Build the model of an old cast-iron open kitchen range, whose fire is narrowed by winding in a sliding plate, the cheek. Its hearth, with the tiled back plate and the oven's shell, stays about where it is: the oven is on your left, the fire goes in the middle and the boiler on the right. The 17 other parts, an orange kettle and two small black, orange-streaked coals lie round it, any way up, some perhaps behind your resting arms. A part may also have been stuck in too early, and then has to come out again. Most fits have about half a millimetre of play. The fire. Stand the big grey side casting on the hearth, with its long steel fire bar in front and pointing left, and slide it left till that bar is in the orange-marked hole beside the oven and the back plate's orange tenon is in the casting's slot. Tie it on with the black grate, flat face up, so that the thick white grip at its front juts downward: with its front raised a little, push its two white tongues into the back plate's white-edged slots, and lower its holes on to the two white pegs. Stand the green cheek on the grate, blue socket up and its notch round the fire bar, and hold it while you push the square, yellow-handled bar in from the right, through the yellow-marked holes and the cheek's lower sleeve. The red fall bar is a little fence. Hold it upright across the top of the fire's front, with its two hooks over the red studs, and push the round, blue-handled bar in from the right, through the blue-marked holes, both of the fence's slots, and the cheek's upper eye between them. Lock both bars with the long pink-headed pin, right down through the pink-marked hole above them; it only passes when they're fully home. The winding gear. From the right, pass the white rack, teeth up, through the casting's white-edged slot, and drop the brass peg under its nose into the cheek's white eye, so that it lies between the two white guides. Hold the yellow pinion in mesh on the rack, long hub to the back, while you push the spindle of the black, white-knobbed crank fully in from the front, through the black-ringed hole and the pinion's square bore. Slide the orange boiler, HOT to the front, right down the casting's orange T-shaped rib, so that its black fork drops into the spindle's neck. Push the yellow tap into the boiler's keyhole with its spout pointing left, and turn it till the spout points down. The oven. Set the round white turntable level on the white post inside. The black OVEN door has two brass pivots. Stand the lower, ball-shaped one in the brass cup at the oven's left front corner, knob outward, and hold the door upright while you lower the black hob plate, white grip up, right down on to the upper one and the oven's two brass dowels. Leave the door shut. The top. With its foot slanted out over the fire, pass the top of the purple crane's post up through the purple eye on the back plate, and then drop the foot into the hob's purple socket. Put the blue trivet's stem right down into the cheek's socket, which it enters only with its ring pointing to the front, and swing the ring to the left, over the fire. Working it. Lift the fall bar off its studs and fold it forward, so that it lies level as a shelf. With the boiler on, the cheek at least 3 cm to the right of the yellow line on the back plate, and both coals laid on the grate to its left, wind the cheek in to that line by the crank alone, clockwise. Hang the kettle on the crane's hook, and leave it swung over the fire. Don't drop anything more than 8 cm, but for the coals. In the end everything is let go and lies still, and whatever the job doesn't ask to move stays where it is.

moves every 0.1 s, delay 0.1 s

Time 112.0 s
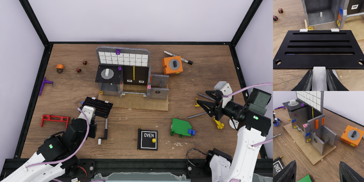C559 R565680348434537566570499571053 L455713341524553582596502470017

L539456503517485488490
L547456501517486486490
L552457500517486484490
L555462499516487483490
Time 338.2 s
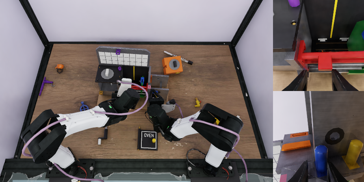C559 R520718373489522597496597477022 L488713372509554584599500489030

R529487461505494482500 L464492432495497495500
R541498479506493471500 L448511445488488490500
R543501488507491464500 L445521457483481486500
R539499491508487461500 L453519472480475481509
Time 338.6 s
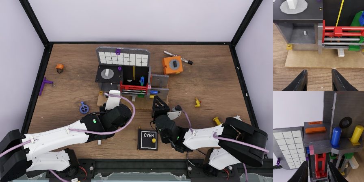C559 R524709361482516597503599484022 L477706354509554584600494494030

R536498491508484459500 L460517479479473477509
R531500489508481458500 L465519483477471475506
R527506488507480456500 L471518484477471472500
R524508488506480455500 L476516484477472470500
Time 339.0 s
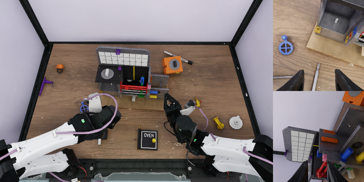C559 R535698360474506596526597500022 L460709349494566575595480525039

R521509488505480454500 L479517483477473470500
R518515487504479454500 L482516483476473470500
R515520487502479454500 L485516483477474469500
R511521487500479457500 L488515484477475469500
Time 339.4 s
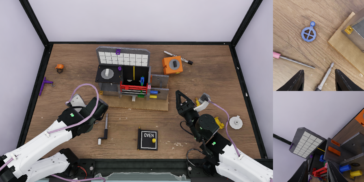C559 R545688358465500594551584519022 L446714346486579559574469559039

R508519486500478460500 L490516484478475468500
R507517484500478463500 L493513486479477468500
R506515484500478466500 L495511488480478468500
R505512483500477468500 L496510490481478467500
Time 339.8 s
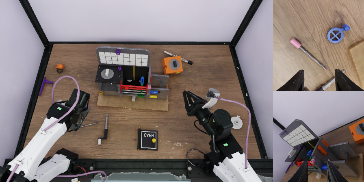C559 R553686356456508589573561531022 L435718342488591539542469585039

R506510483500477470500 L497509492482478467500
R506509482501477471500 L497507494484478466500
R505510482500477473500 L497505497487479466500
R503511482500477476500 L496503499489479466500
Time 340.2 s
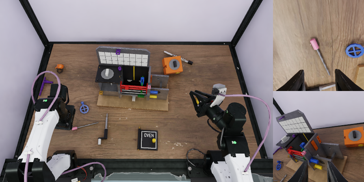C559 R558682354449516584582537543022 L425723338500598519504481598039

R503509483500478478500 L495502501491479466500
R503509483500479481500 L504511504494483470500
R503508483500481483500 L511522507498487474500
R503508483500482485500 L521524509502495481500
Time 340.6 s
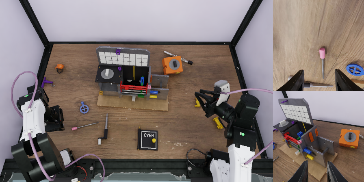C559 R563680353442526578582516555022 L417727336518598508473497596039

R503507483500483487500 L525526510504499485500
R501507484499485490500 L517516515506500491500
R500508484499487493500 L510509517506499494500
R497508484498489496500 L509503517506499494500
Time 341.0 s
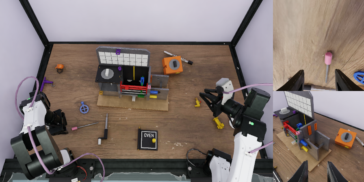C559 R566678352439533572577500564022 L419733335524597506471501596039

R497507485498491498500 L510502513504500494500
R495509487496493501500 L512502510504500493500
R493512489494494503500 L513501509503500493500
R493511490494496505500 L513501509503500492500
